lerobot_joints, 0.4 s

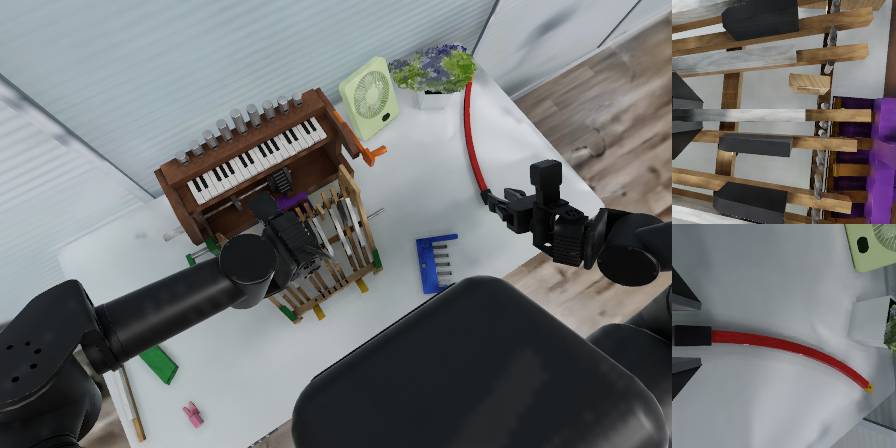R joints -70 -101 144 -122 -78 -27 -34, 235 -461 65, 66 -18 -72, -24 -97 2, 36. L joints -76 24 -112 -106 159 -3 69, 330 9 73, 0 0 -100, 9 -100 0, 9. Camera 163 28 848, 26 -16 -95, -52 -85 0
{"right_j1.pos": -70.1, "right_j2.pos": -101.1, "right_j3.pos": 144.1, "right_j4.pos": -122.3, "right_j5.pos": -78.2, "right_j6.pos": -26.8, "right_j7.pos": -33.8, "right_grip.pos": 34, "left_j1.pos": -76.4, "left_j2.pos": 23.9, "left_j3.pos": -111.7, "left_j4.pos": -105.6, "left_j5.pos": 158.8, "left_j6.pos": -3.0, "left_j7.pos": 68.9, "left_grip.pos": 8}

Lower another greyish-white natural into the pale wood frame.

{"right_j1.pos": -70.1, "right_j2.pos": -101.1, "right_j3.pos": 144.1, "right_j4.pos": -122.3, "right_j5.pos": -78.2, "right_j6.pos": -26.8, "right_j7.pos": -33.8, "right_grip.pos": 35, "left_j1.pos": -76.1, "left_j2.pos": 24.3, "left_j3.pos": -111.9, "left_j4.pos": -107.0, "left_j5.pos": 158.6, "left_j6.pos": -3.9, "left_j7.pos": 69.2, "left_grip.pos": 0}
